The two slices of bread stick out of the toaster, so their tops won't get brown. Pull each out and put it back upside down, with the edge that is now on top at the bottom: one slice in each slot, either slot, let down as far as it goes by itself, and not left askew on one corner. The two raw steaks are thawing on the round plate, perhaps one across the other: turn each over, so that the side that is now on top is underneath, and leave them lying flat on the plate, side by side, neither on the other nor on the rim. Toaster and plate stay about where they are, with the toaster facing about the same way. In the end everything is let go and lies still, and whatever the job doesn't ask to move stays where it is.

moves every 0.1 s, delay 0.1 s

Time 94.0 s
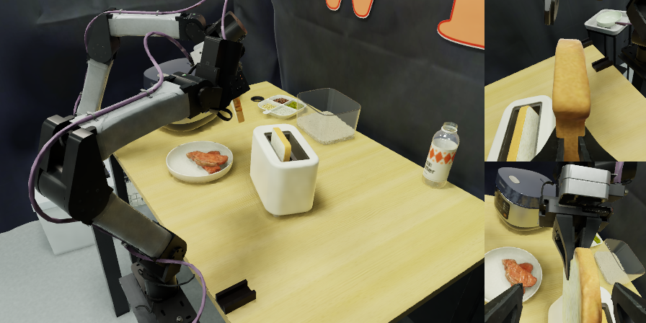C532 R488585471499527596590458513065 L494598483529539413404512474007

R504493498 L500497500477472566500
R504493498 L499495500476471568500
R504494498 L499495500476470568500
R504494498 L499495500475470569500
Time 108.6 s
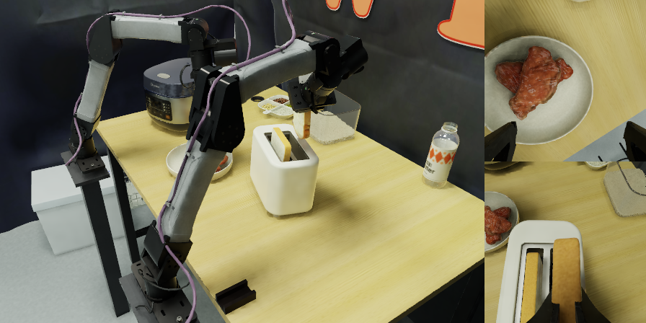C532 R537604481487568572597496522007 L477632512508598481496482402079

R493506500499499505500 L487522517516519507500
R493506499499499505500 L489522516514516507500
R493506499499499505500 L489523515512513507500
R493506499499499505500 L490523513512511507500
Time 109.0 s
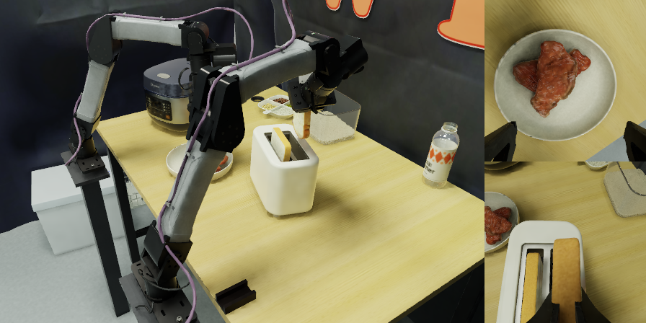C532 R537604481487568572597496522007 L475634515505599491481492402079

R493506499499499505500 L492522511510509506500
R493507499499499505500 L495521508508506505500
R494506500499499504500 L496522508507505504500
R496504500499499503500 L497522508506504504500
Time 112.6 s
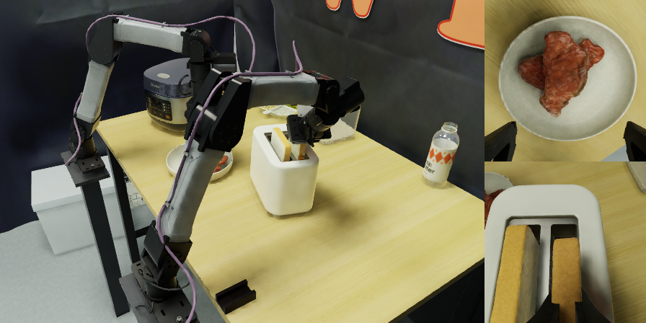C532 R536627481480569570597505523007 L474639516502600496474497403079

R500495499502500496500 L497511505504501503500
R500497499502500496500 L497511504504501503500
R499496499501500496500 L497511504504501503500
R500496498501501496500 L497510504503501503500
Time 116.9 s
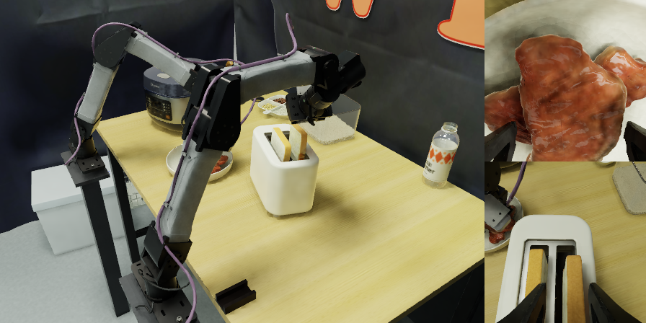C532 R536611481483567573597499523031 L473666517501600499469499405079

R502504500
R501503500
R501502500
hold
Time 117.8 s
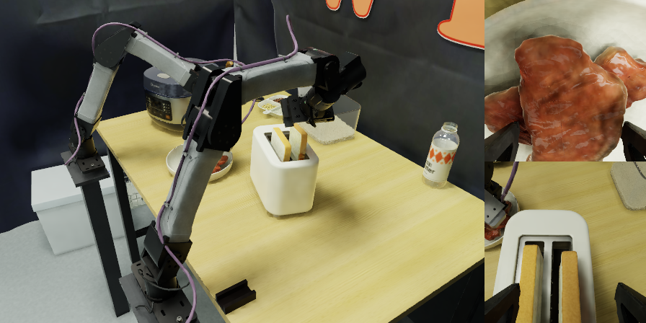C532 R536613481485569571597497522072 L473666517501600499469499405073

R489475495507499478500 L500500500500500500492
R485476499508499476500 L500500500500499500492
R478485502508499477500 L502493500500499498492
R474491504508499477500 L503487500500499497492
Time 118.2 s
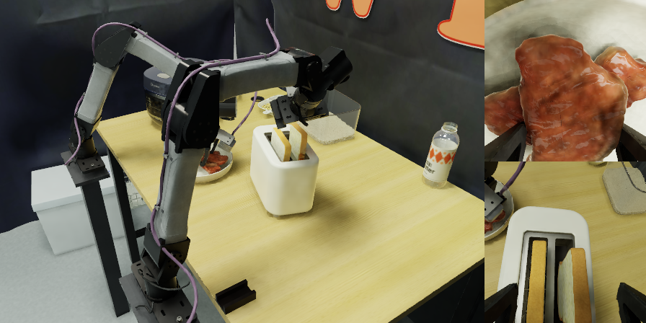C532 R530610478496567574595480523073 L473666517501600499469499405062

R471495506508500477500 L503477500500499496492
R470495507509501476500 L504467499500499495495
R470495508510502477500 L503458500500495495495
R471494508511503477500 L503450500499491495506
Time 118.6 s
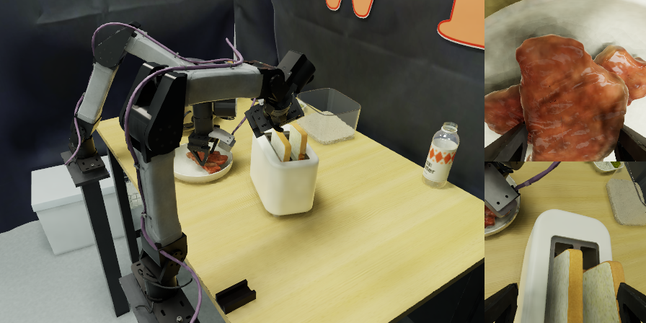C532 R516614479505565576589463526073 L473664517501600499469499405062

R472494508511504477500 L499452500499484495500
R472493508511504478500 L494459500499479497500
R472493507512505478500 L489466501499474499500
R473492507512505478500 L489469501499472499500
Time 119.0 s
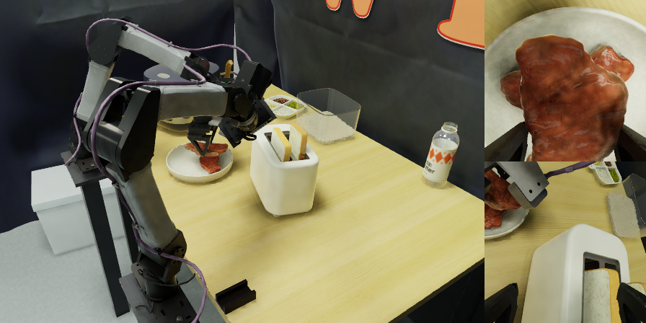C532 R502618480515560579580446527073 L472656517503600499484499401062

R473493506512506479500 L490469500500470498500
R474492506513506479500 L491468500500469497500
R474492505513507480500 L491468501500469497500
R474492504514507480500 L490468502500469497500
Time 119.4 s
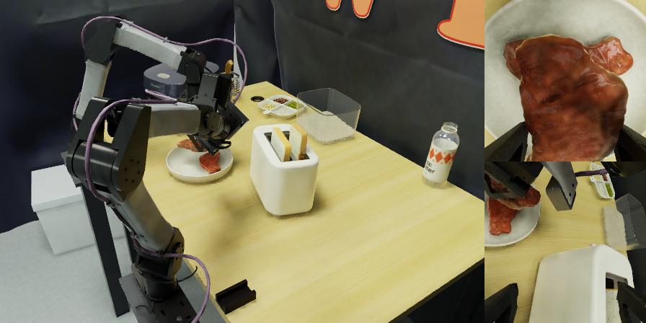C532 R488623482523553581567431526073 L469652517501600499510499401062

R474490505514508480500 L490469503500469498500
R475489504515508481500 L490469503501468498500
R475488504515508481500 L490469503501468498500
R476488503515508481500 L489469503501468497500
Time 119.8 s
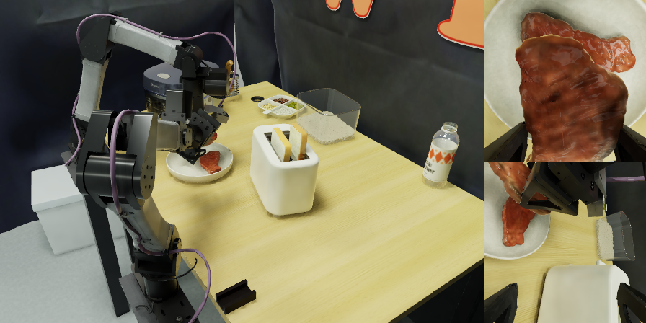C532 R474627483530545584553419524073 L466648517500600499538499407062

R475489503515508481500 L488468504501469497500
R474492503515508481500 L488468504501469497500
R474493502515508482500 L488470504501469498500
R474491501515508483500 L488471504501468498500
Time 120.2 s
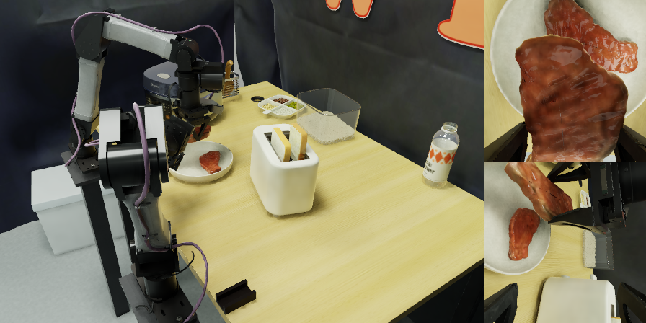C532 R460631485536534587536409521073 L463643517499600499562500421062

R474488501516508484500 L488471504501468499500
R473487500516508484500 L487470504501468498500
R473488499516508485500 L487469504501469498500
R477488498515508487500 L486471504501471498500
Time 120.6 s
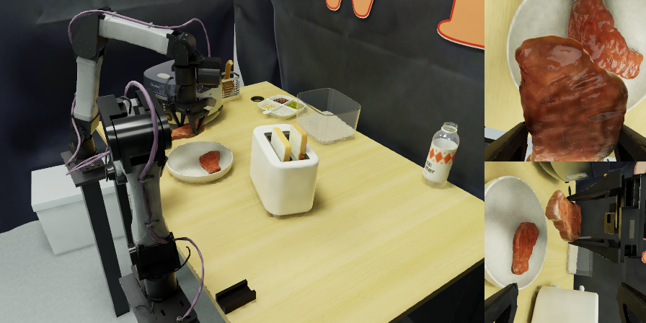C532 R446635487540521589516403516073 L460640517498600499581501441062

R485485497514508491500 L489474503501476498500
R490481497514507494500 L490477503501480499500
R490479498514506497500 L491479503501483499500
R489481499512505498500 L492480503501485498500
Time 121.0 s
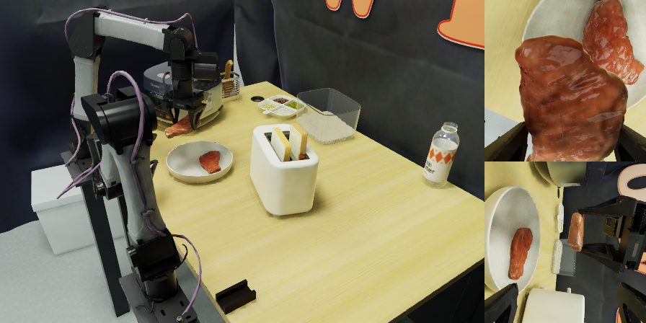C532 R440637487544511589504401510073 L458637518498600499591502458062

R490484499511504498500 L492481503500487498500
R493485498509504499500 L493481503500489497500
R495487497508504500500 L493481503500491497500
R498486497507503501500 L493482502500493498500
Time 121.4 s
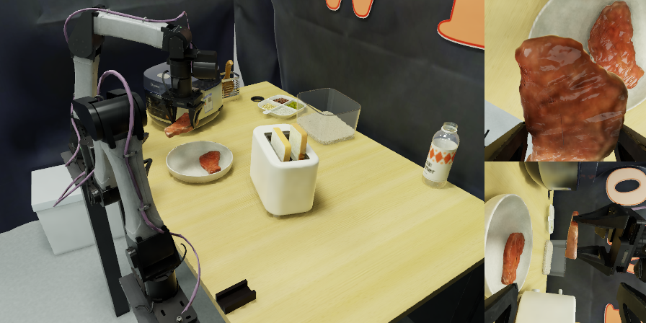C532 R436636487545505589498400506073 L457636518498600499594502466062

R500487497507503502500 L492484502500492498500
R502489497506503503500 L492485502500490498500
R502490497505503503500 L493488502500491498500
R502491497505502503500 L493492501500493498500
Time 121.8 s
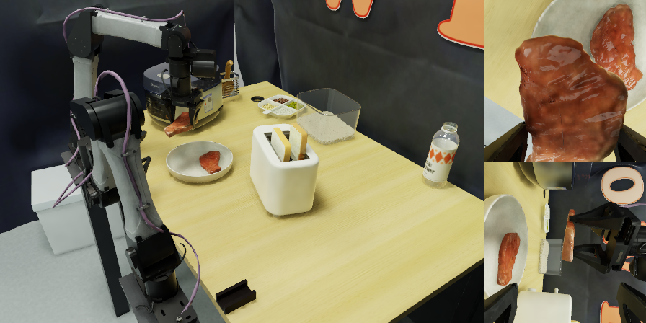C532 R435635487546503589497400504073 L457635518498600499596502472062

R502491497504502503500 L493494501500495499500
R502492497504502503500 L494493501500497498500
R502493497504502503500 L496490502500497497500
R501493497504501503500 L497490502500497497500
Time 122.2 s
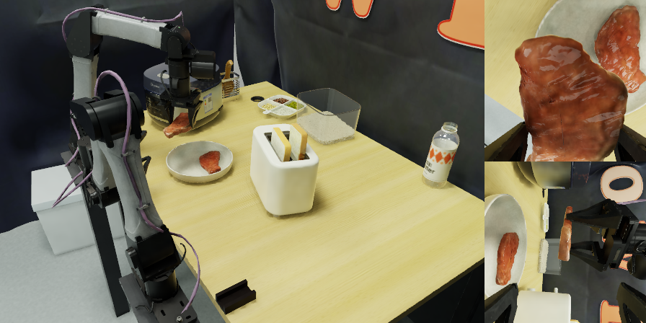C532 R435635487546502589497400504073 L456636518497600499596503473062

R501493497504501503500 L497489502500498497500
R501493497504501503500 L497489501500498497500
R501493497504501503500 L496489501500498497500
R501493497504501503500 L496489501500498498500
R502494497503501503500 L496489502500498498500
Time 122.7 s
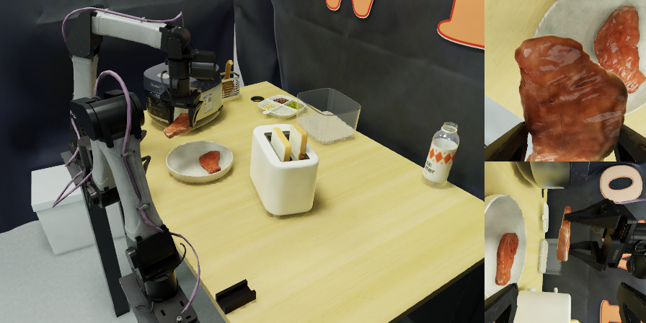C532 R435634487546501589499400502073 L456636518497600499596502473062

R502496498502501502500 L496489502500498498500
R502497498 L496489501500498498500
R502497498 L496489501500498498500
R502497498 L496489501500498498500
R501497499 L496489502500498498500
R501497499 L496489502500498498500
R501497499 L496489502500498498500
R501497498 L496489501500498498500
R501497499 L496489501500498498500
R501497499 L496489501
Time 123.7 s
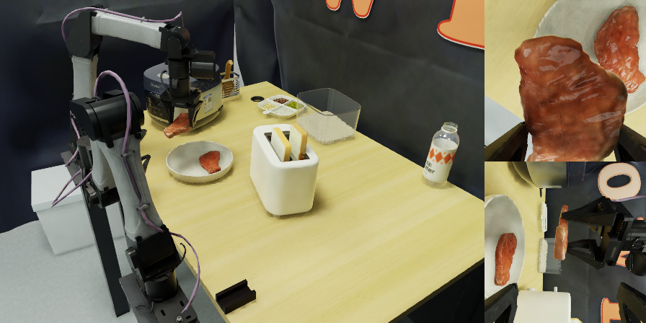C532 R435634487547501588499400502073 L456636518498600499596502474062

R501498499 L496490501
R501498499 L496491501
R501497499 L496491501
R501497499 L496491501
R501497499 L496491501
R501498499 L496491501
R501498499 L496492501
R501498499 L498494501
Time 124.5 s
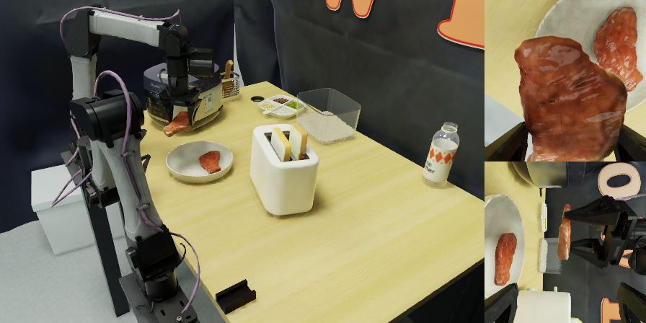C532 R435634487547501588499400501073 L455634518499600499597501475062

R501498499 L499497501
R501498499
R501498499 L501498500
R501498499 L501499500
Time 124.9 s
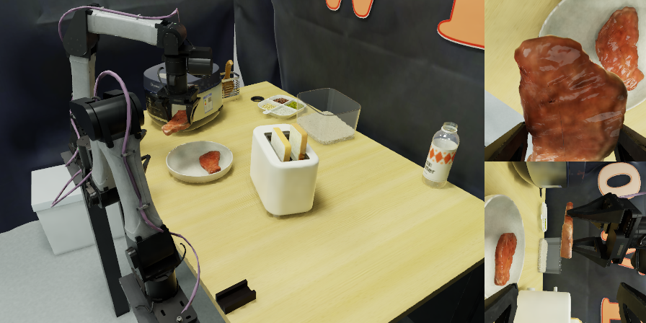C532 R435633487547501588499400501073 L455634518499600499597501475062

R501498499 L502498500
R501498499 L502499500
L502498500
L502499500
L502499500
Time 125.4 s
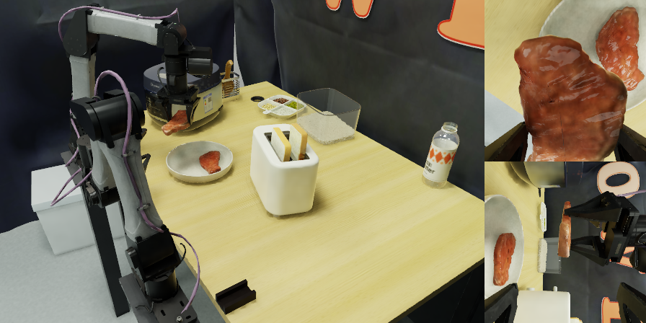C532 R436633487547501588500400501073 L455634518499600499597501475062

L502498501
R507501510 L502498501
R513502519500498500500 L502499500
R517502528 L502499500
R517503534500496499500 L502498500
R510503535500494499500 L502499500
R507507533499493498500 L502498500
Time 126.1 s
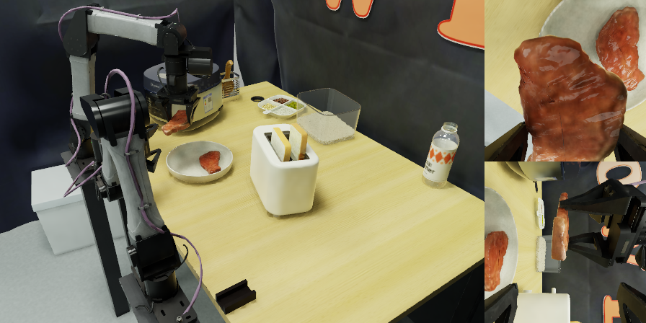C532 R444632494548500587501400499073 L455634518498600499597501475062

R504507530498494498500 L502499501
R503507528498495498500 L502499501
R500507521498495498500 L502498500
R500509519497496498500 L502499500
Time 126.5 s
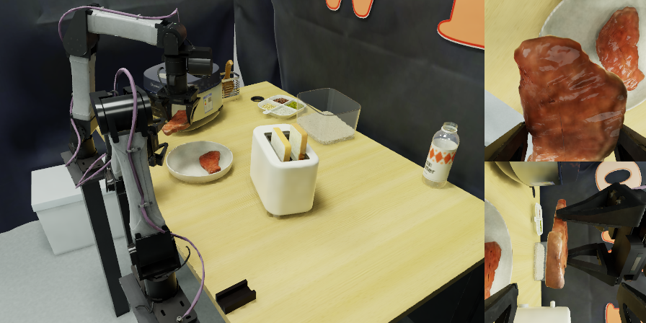C532 R446631501546498589502400497073 L455634518498600499597501475062

R501510518496497497500 L502499500
R502509519497498498500 L502498500
R501510515496498498500 L502499500
R501511514496498498500 L502499500
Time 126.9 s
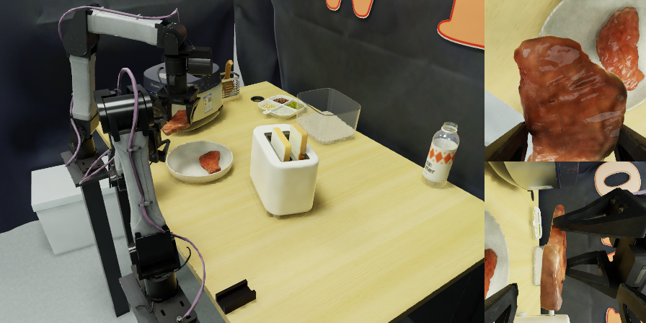C532 R447631504545498589502400497073 L455634518498600499597501475062

R501511514496498498500 L502498501
R503510515497498498500 L502499501
R503511515497498498500 L502499500
R502511514497498498500 L502499500
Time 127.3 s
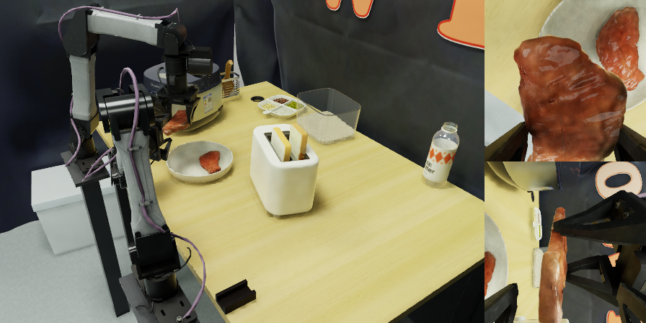C532 R448631506545499589502400498073 L455634518498600499597501475062

R500510512497498498500 L502499500
R500509509497498498500 L502498500
R500509508497499498500 L502499500
R500510507497499498500 L502499500
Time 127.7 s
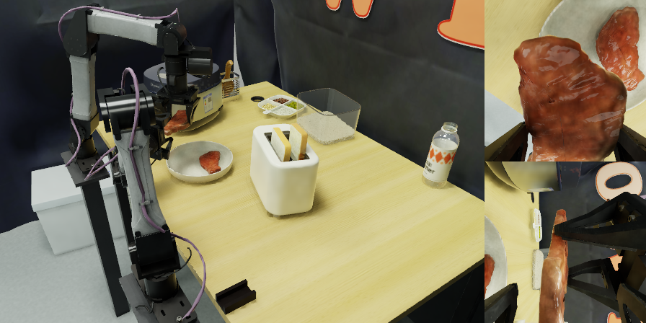C532 R448631507544498590502400497073 L455634518499600499597501475062

R500510507497499498500 L502499501
R500510507497499498500 L502499500
R500510507497499498500 L502499500
R500510507497499498500 L502499500
R500508506497499498500 L502499500
R500505503 L502499501
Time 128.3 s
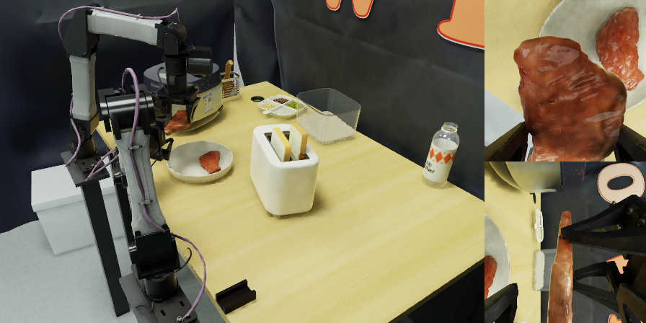C532 R448634509544500590501400499073 L455634518499600499597501475062

R500501502
hold
hold
hold
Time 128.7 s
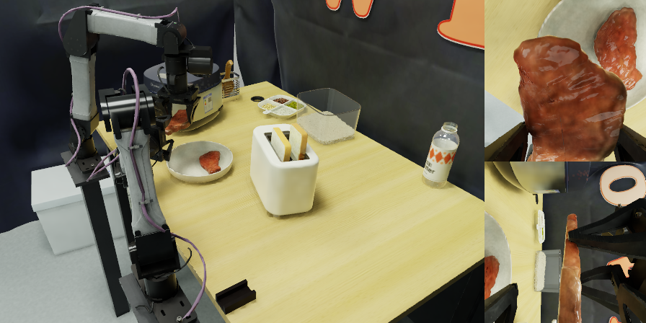C532 R448634509543500590501400500073 L455633518499600499597500475061

hold
R500500500500500499494
R500500500500500499494
R500500500500500500487
R500500500500500500487
R500500500500500500487
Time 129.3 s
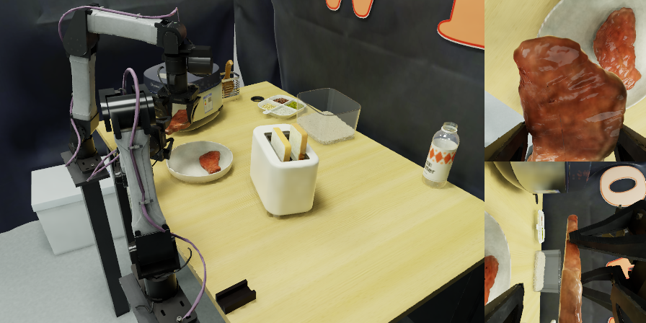C532 R448634509543500590500400500058 L455633518499600499597500475061

R500500500500500500487
R500500500500500500487
R500500500500500500487
R500500500500500500487
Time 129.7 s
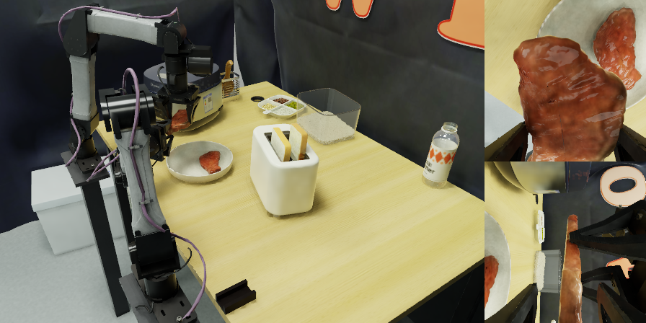C532 R448634509543500590500400500039 L455633518499600499597500475061

R500500500500500500487
R500500500500500500487
R500500500500500500487
R500500500500500500487
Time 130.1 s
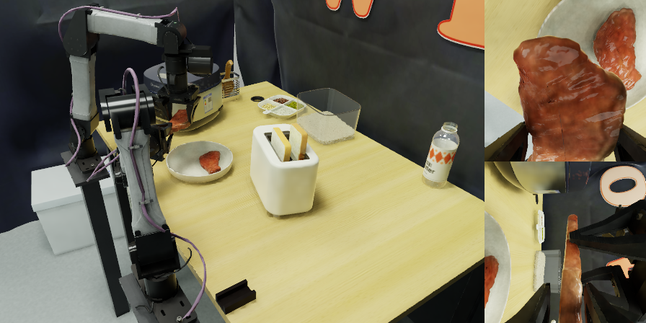C532 R448634509543500590500400500020 L455633518499600499597500475061

R500500500500500500489
R500502499499500500491
R500503499499500500493
R500504499498500499493
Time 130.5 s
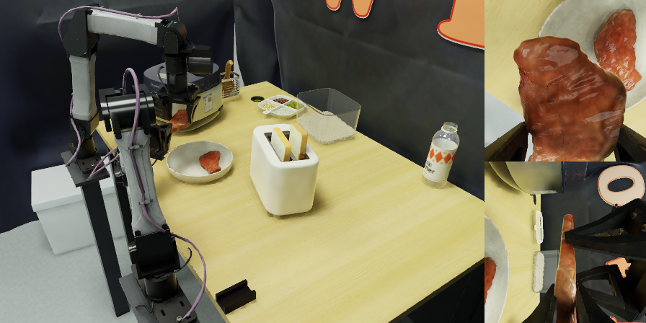C532 R448633509543499590501400499011 L455633518499600499597501475061

R500504499498500499495
R500504499498500499495
R500504499498500499504
R500504499
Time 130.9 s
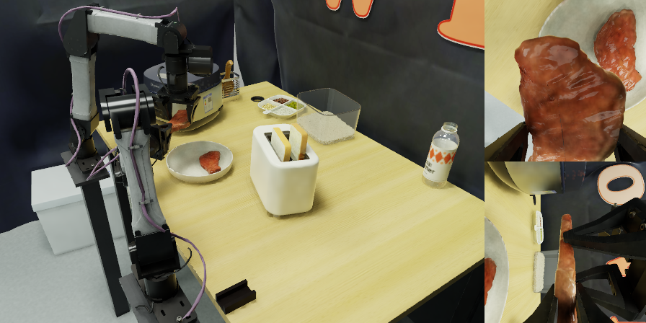C532 R448633509543499590502400498010 L455633518499600499597501476061

R500504499
R500504499
R500504499
R500504499
R500504499
R500504499
R500504499
R500504499
R500503499
R500503499
R500503499
R500503499 L500499499500500499523
R500503499 L500499499500500499523
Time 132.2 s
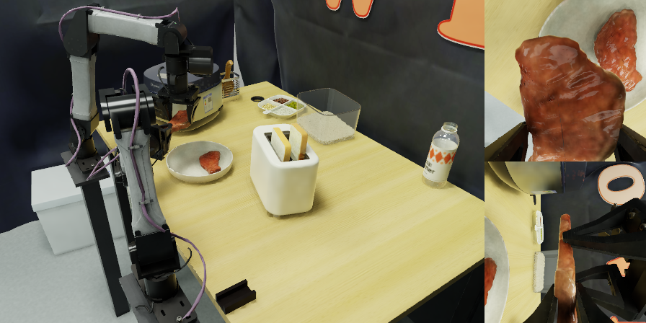C532 R448634509543500590500400500010 L455634518499600499597501475070

L500499500500500499514
R499492501504500502500
R499489501506500503500
R500489501505500503500
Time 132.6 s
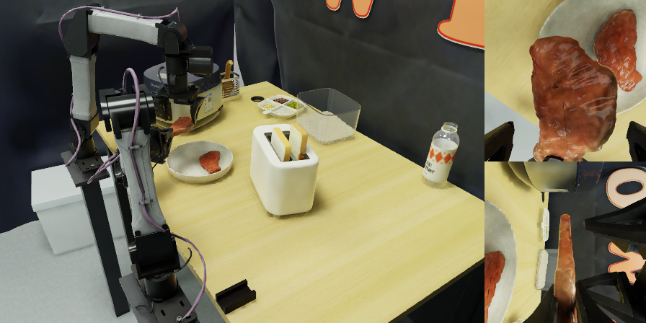C532 R449637509543504590498400505010 L455633518499600499597501475083

R500489501505500503500
R500490501505500503500
R499490501506500503500 L499490500
R499489501506500503500 L498480500500502499500
R499489501505500503500 L496473499500506496500
R500489501506500503500 L491472499501511495500
R500490501505500503500 L485477499501516494500
R500489501506500503500 L483478499502521492500
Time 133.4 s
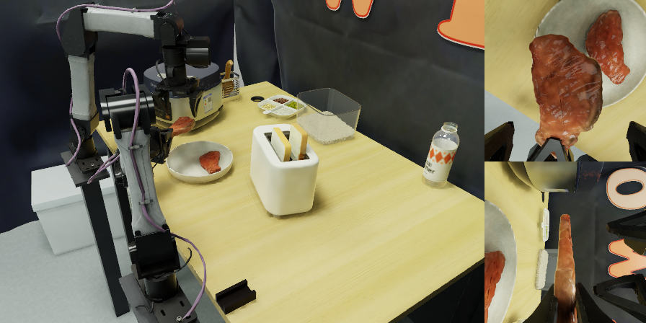C532 R449637509543504590498400505010 L455626518505600499595495469083

R499490501505500503500 L487486499502517494500
R499489501506500503500 L488490499502517495500
R500489501506500503500 L491494499503516495500
R500489501506500503500 L490495499503517495500
